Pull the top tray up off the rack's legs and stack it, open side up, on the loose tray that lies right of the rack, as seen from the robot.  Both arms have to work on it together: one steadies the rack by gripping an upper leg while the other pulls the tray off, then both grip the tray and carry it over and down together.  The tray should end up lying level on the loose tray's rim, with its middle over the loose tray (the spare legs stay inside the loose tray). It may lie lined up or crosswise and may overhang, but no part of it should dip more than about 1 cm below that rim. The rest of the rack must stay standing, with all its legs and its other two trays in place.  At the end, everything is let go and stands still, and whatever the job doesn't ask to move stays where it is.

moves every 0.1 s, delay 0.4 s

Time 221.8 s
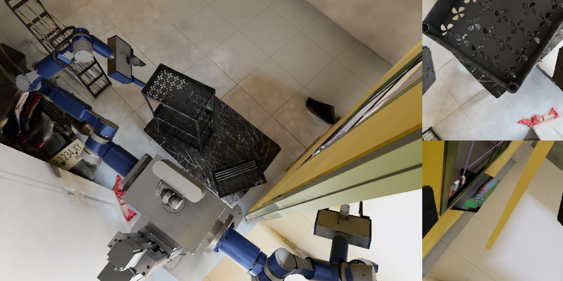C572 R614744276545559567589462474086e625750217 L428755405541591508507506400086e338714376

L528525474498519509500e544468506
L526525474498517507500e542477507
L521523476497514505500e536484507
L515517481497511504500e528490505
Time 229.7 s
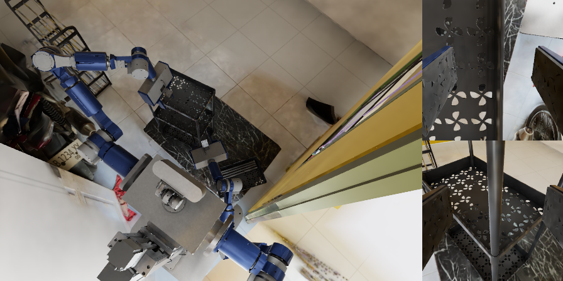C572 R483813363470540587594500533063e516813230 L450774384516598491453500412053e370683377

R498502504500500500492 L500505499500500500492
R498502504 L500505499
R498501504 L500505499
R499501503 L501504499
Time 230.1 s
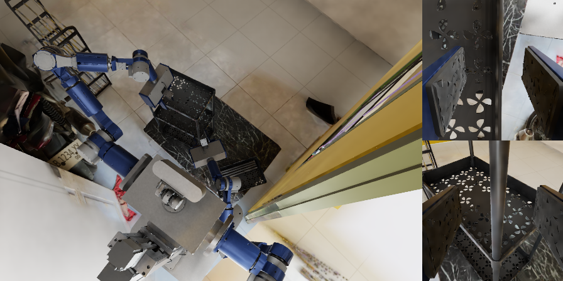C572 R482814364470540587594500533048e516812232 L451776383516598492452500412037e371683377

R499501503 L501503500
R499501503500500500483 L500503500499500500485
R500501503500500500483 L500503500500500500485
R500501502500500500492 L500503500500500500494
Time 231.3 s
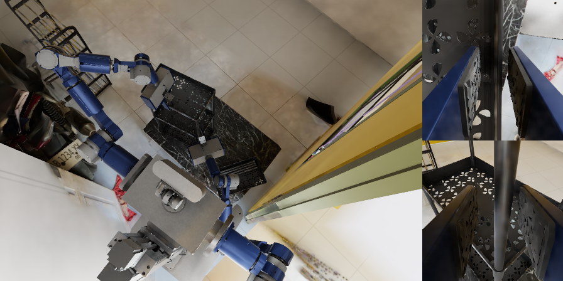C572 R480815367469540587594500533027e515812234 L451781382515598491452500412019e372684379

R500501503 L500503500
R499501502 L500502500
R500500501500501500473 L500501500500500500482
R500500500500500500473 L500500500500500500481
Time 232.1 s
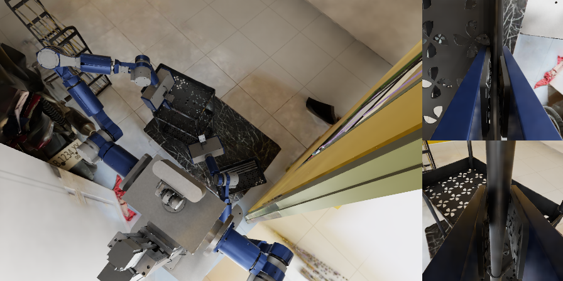C572 R480816369470540587594499533011e515811235 L451783382516598491452500412004e372685379

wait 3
L500495500
L500490500
L500487500
L500486500
L500492500
L500492500
L500488500
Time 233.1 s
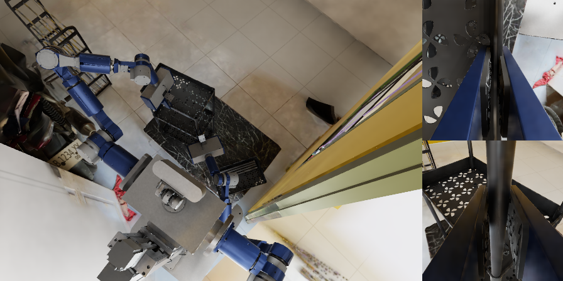C572 R480816369470540587594499533011e515811235 L451780382515598491453499412004e372684378

L500491500
L500491500
L500488500
L501492500
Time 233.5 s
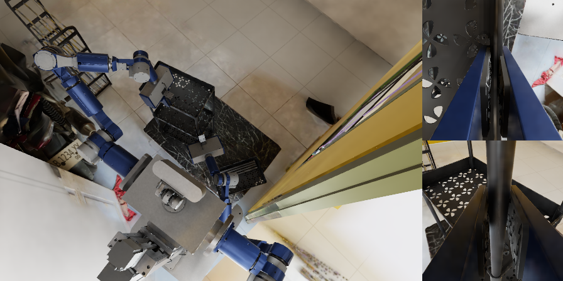C572 R480816369470540587594500533011e515811235 L451776382515598491453499412004e371683377

L501498500
hold
hold
hold
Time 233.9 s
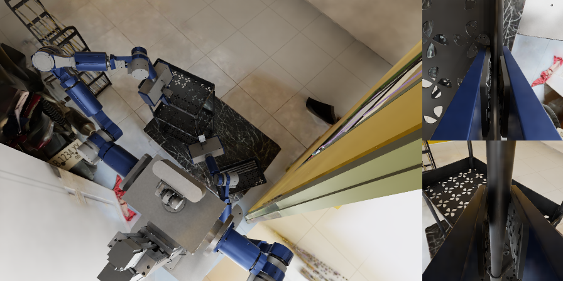C572 R480816369470540587594500533011e515811235 L451772382515598491453499412004e371682376

R500500500500500500540
R500500500500500500540
R500500500500500500539
R500500500500500500517
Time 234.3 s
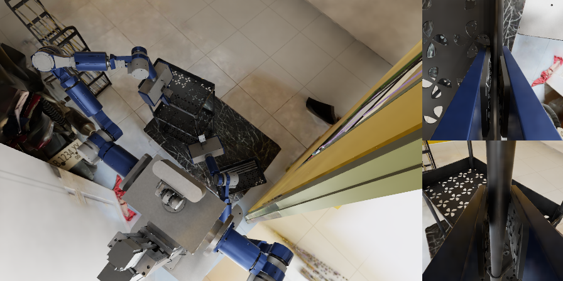C572 R480816369470540587594500533011e515811235 L451772382515598491453499412004e371682376

R500500500500500500506
hold
hold
hold
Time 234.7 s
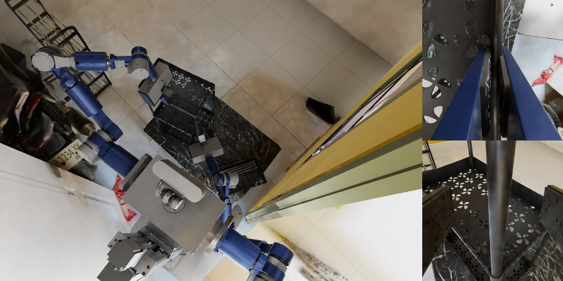C572 R480816369470540587594500533063e515811235 L451772382515598491453499412004e371682376

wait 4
R505504492498500500500e503503495
R515512472494500499500e510507484
R522517457490500498500e515510476
R519514463492500498500e513508480
R509506484497500499500e506503491
R501503496
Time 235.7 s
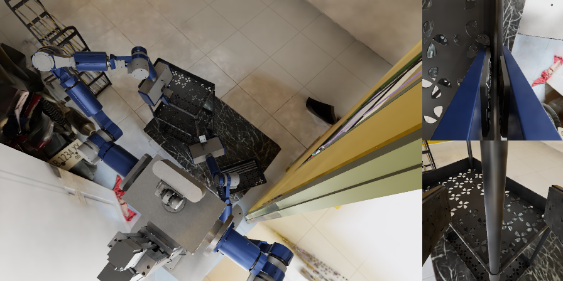C572 R482816366470541586594500533066e516812234 L451772382515598491453499412004e371682376

hold
hold
hold
R503498505499501500500e500499506
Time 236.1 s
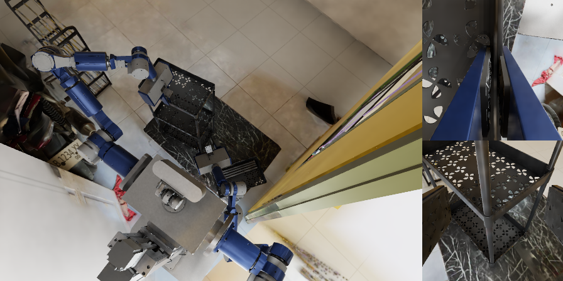C572 R488821355471550582595501533066e520814228 L451772382515598491453499412004e371682376

R513493517499503499500e502497521
R525483533499507498500e504494538
R535472545498510498500e505488554
R540459551498513498500e505479565
R541446552498515500500e505469569
R537433547499515501500e503460569
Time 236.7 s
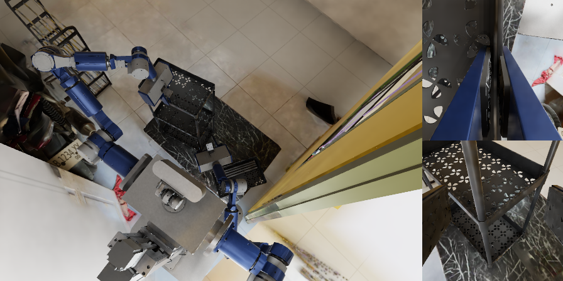C572 R491819359474551582596501529066e520813234 L451772382515598491453499412004e371682376

R531425539499515502500e501452564
R522424528500515503500e498448555
R513427518500513503500e495449543
R506437509500511502500e493454532
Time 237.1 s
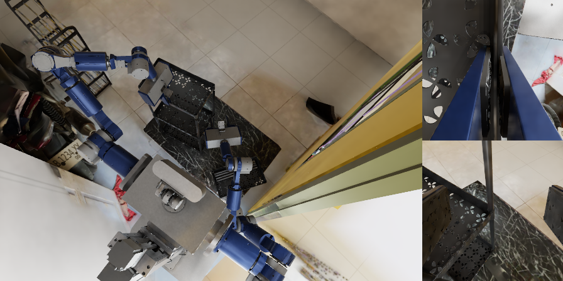C572 R508801380491554583600501509066e522803259 L451772382515598491453499412004e371682376

R502451503501508502500e494465521
R500472501501504501500e496479511
R500489500e498492504
R500498500
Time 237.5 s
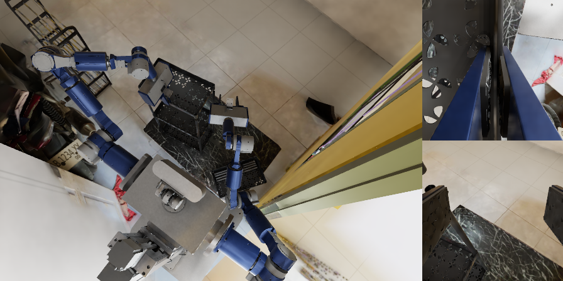C572 R517772390507555583599505488066e521784280 L451772382515598491453499412004e371682376

hold
hold
hold
R490498499498503499500e494491503
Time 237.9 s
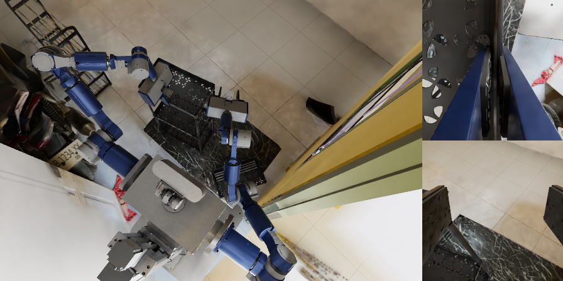C572 R516761391510554583598507483066e519775285 L451772382515598491453499412004e371682376

R472492497496508495500e485475506
R469487495498509492500e484473506
R485490496500504495500e492487502
R497497499
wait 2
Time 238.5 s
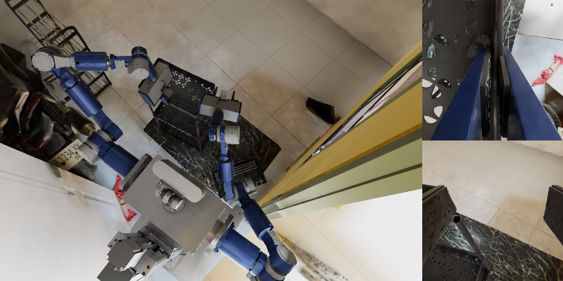C572 R510760390519557580597503475066e517770286 L451772382515598491453499412004e371682376

hold
L510498503500496500497e511495499
L534497507500487500497e536484496
L553498508500481500497e556480493
L546501504500485500497e549486494
L521502501500494501497e523495497
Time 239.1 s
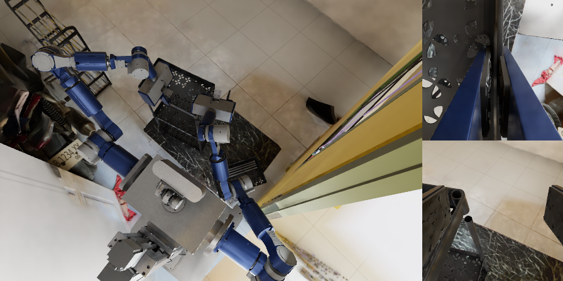C572 R508758389522556580596500473066e515767287 L452771382515598491454499411004e373681375

L503501499
hold
hold
hold
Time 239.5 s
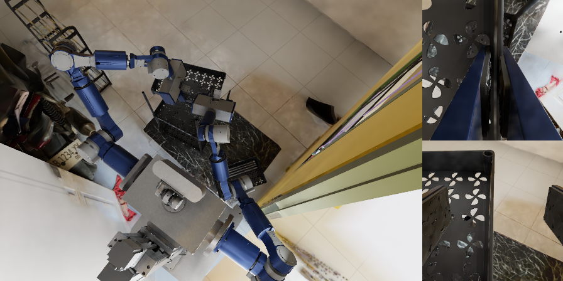C572 R508758389522556580596500473066e515767287 L469771385517598495473500404004e388676373

R500504502500500500494 L500500500500500500504
R499508503500500500494
R499509503500500500488
R499509503500500500488 Le496507508
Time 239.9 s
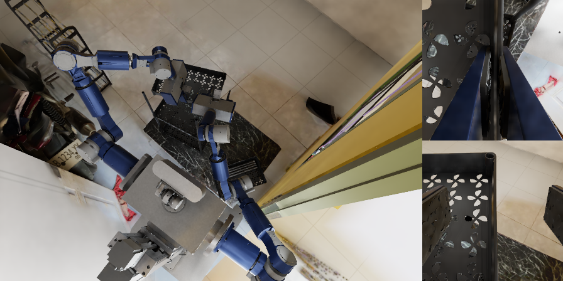C572 R508758389522556580596500473066e515767287 L469771385517598494474499404004e390676373

R499505502500500500489e509502502 Le495509510
R499505501500500500488e509502503
R500505501500500499488
R500506501500500500488
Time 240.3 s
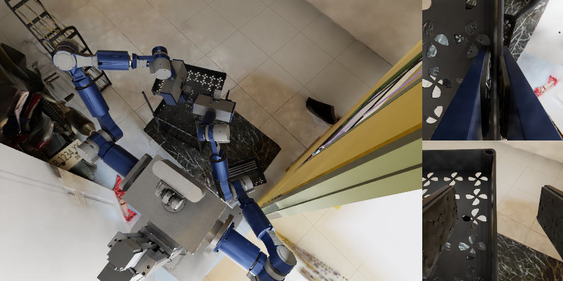C572 R508760391523556580596500473055e515768287 L469771385517598495474499404004e389676374

R500506501500500500490
R499506501500500500495 Le496507507
R499505501 Le496507507
R500504501
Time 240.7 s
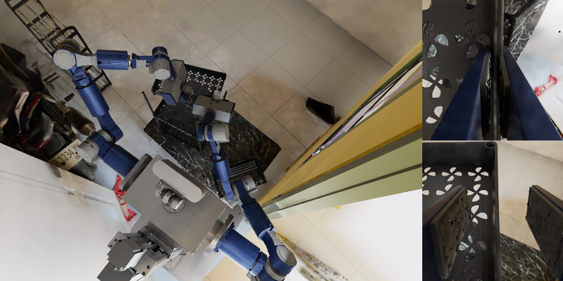C572 R508763391523556580596500473038e518769287 L469771384516598495473499404004e389677375

R500504500500500500494
R499504500500500500494e507501502
R500503500500500500489e507501502
R501502500500500499491
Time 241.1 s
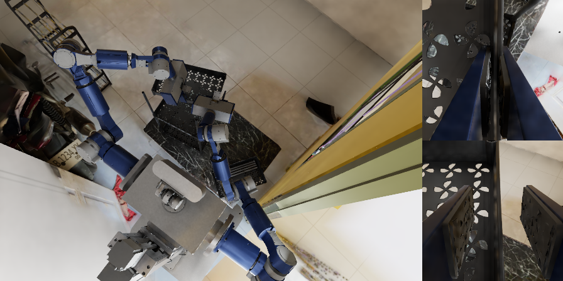C572 R508765392523556580596500473032e518771287 L469771384517598495473499404004e388679377

R500503500
R500503500 Le497505505
R499503501 Le497505505
R499503501
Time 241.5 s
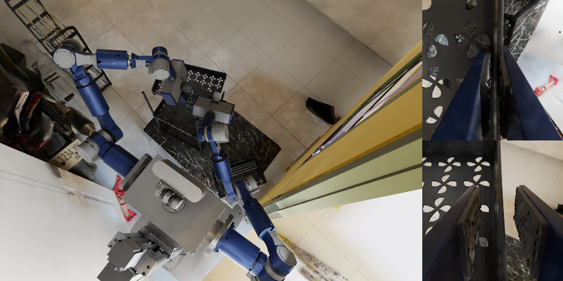C572 R507767392523556580596500473022e520771287 L469771384517598495473499404004e388679377

R500502500
R500502500
R500503500
R500503500
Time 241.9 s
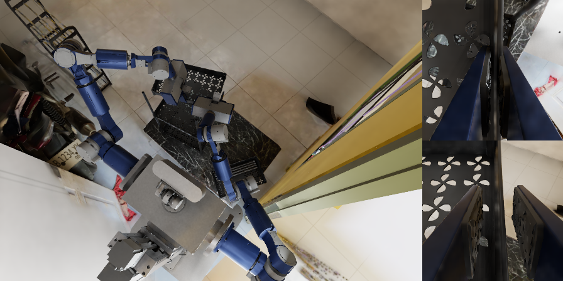C572 R507767392523556580596499473020e520772287 L469771384517598495474499404004e388680378

R500503500
R500502500
R500501500500500500494
R499500500500500500494
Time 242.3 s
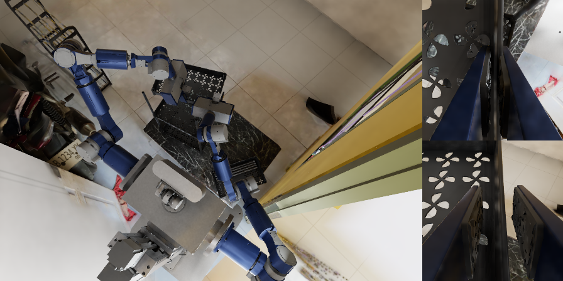C572 R507769392523556580596499473020e520772287 L469771384517598495473499404004e387680378

R499500500500500500491
R500500500500500500492
R500500500500500500494
R500500500500500500495
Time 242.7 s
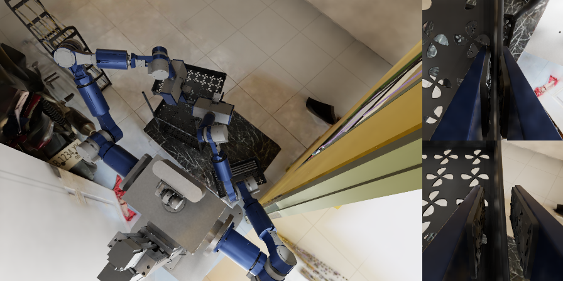C572 R507769392523556579596499473016e520773286 L469771385517598495473499404004e387680378

hold
hold
hold
R500500500500500500504
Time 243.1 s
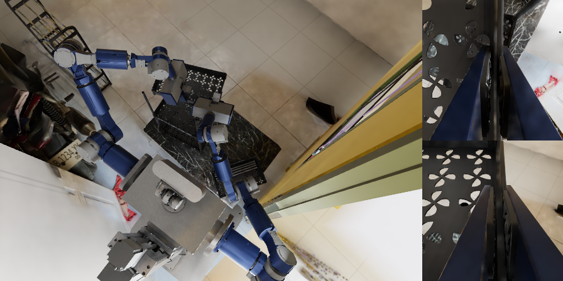C572 R507769392523556580596499473004e520773286 L469771385517598495473499404004e388680379

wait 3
R506499499500502500500 L506499502500503500500
R512498499500505500500 L511498505500505500500
R513497499500505500500 L513498506500505500500
R513497498500505500500 L513497505500505500500
R514497498500505500500 L513498505500505500500
R513497498500505500500 L513498505500505500500
R513498499500505500500 L513497505500505500500
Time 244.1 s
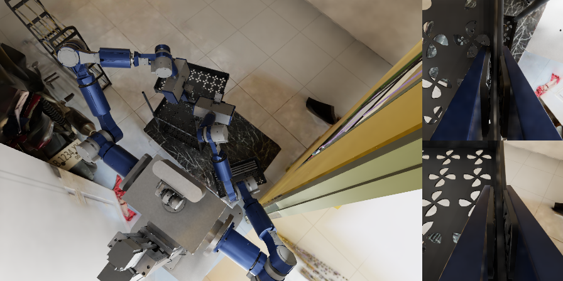C572 R510769392526556579595500468004e520773287 L472770386516599494469499405004e390681380

R508499499 L508498503
R508499498500503500500 L508500502500503500500e506507507
R511499498500504500500 L511499504500505500500e510509508
R512499498500505500500 L513499505500506499500
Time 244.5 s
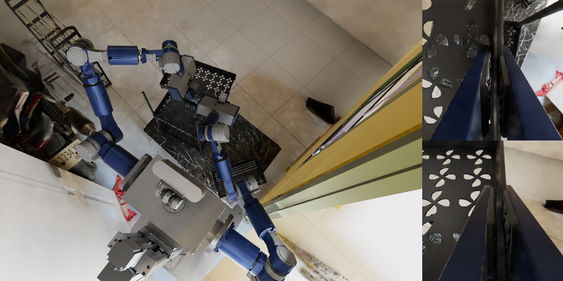C572 R516768391532556577592500461004e521772287 L477769388516599493462499408004e396682381

R512498498500506500500 L513499505500506500500
R513498497500506500500 L513499505500506500500
R513499497500506500500 L514499505500505500500
R510500498499504500500 L510500503500504500500
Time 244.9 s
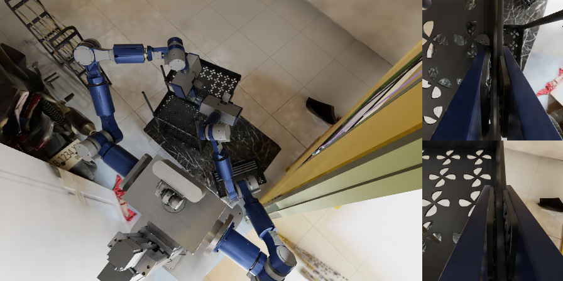C572 R520767390537556574590500455004e521771288 L482769390515598491456499410004e401685383

R509500497499504499500 L510501503500505500500
R511501496500506500500 L513501504500506500500
R512501496500506500500 L514501504500506500500
R512501496500506500500 L513501504500506500500e516512505
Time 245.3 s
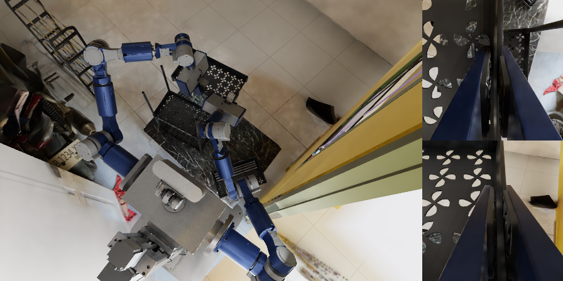C572 R525767389542556571586500449004e521770288 L487768392515598491449500414004e407687384

R512501496500506500500 L513501504500506500500e516512505
R511501497500506500500 L513502503499506500500
R510503496500506500500 L513503503499506500500
R510504495499506500500 L513504503500506500500
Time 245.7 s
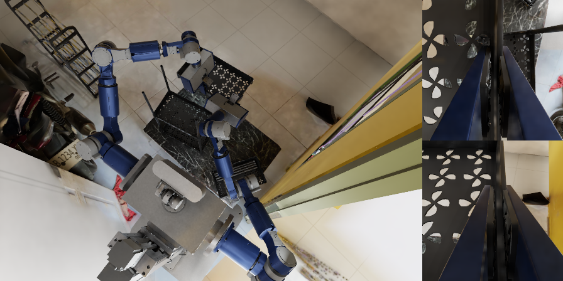C572 R530767388548556568581501442004e521769288 L491768394514598490442500418004e412689385

R511504494499507500500e505497503 L513505502500507500500
R511505494500507500500e505498502 L513505502500507500500
R511505494500506499500 L514505502500507500500
R508504495500506500500 L512504502500506500500
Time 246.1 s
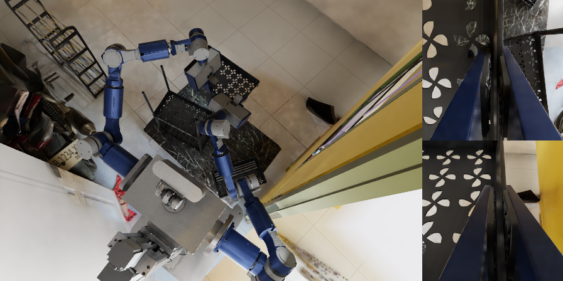C572 R534768386554556563576500435004e521768289 L497769396513598488435499424004e419694386

R507506494500506500500 L510506501500505500500
R507507493500506500500 L510509500500506500500
R508508492500506500500 L512509499500507500500
R508509492500506500500 L512509499500506500500
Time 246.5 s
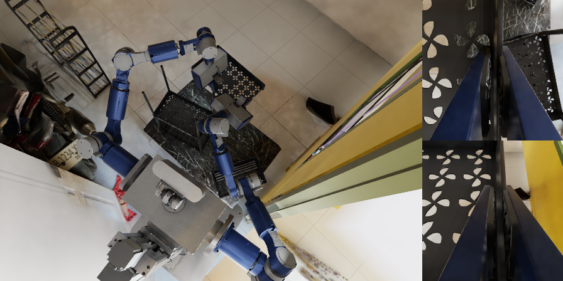C572 R539770383561556557568500427004e522767290 L503771397512598487427499432004e427698385

R507509493500506500500 L511509499500506500500
R507508493500506500500 L510509499500506500500
R505509492500506500500 L509510498500506500500
R504511492500505500500 L508511497500505501500
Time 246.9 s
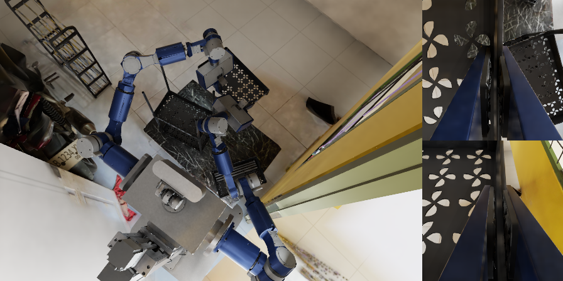C572 R542772380565556552562500422004e522768289 L507774397511598486422500437004e432701384

R504512492500504500500 L507511496500505501500
R504511492500504500500 L507512495500505500500
R504511491500505500500 L508512496500505500500
R504512491500505500500 L508511497500505500500
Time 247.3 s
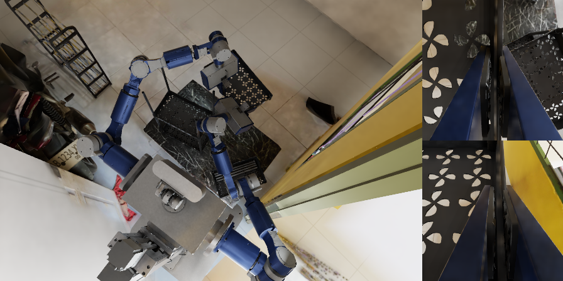C572 R545776377569556546555500417004e522768289 L511777397510598485417500444004e438705383

R504511492500505500500 L507511496499505500500
R502507495 L504508497
R501508495500502500500 L503508496500502500500
R502510493500503500500 L504510495500503500500
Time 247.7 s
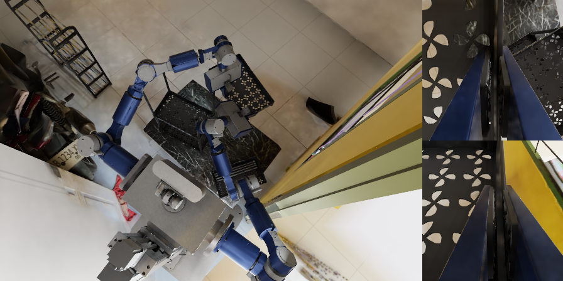C572 R546781374572556541550500413004e522771288 L514782396509598485413500450004e442709382

R502512492500503500500 L504512494500503500500
R502512492500503500500 L504512494500503500500
R502512491500503500500 L504511494500503500500
R501512491500503500500 L505511494500503500500
